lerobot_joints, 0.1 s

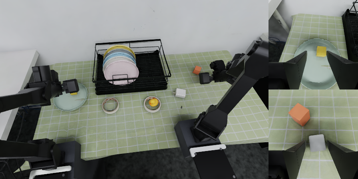R joints -45 115 47 3 -22 -38, 310 -517 25, 54 -1 -84, -4 -100 -1, 49. L joints -2 81 29 4 -3 -4, 336 290 110, 67 2 -74, 4 -100 1, 44. Camera -125 2 711, 54 -9 -84, -17 -98 -1
{"right_j1.pos": -45.2, "right_j2.pos": 115.0, "right_j3.pos": 47.3, "right_j4.pos": 2.6, "right_j5.pos": -22.5, "right_j6.pos": -37.8, "right_grip.pos": 57, "left_j1.pos": -2.5, "left_j2.pos": 81.2, "left_j3.pos": 28.9, "left_j4.pos": 4.1, "left_j5.pos": -2.8, "left_j6.pos": -3.9, "left_grip.pos": 51}

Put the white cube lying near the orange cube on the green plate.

{"right_j1.pos": -44.8, "right_j2.pos": 116.6, "right_j3.pos": 48.0, "right_j4.pos": 3.7, "right_j5.pos": -22.4, "right_j6.pos": -37.6, "right_grip.pos": 8, "left_j1.pos": 2.7, "left_j2.pos": 69.0, "left_j3.pos": 30.8, "left_j4.pos": -14.9, "left_j5.pos": -3.3, "left_j6.pos": -7.2, "left_grip.pos": 52}
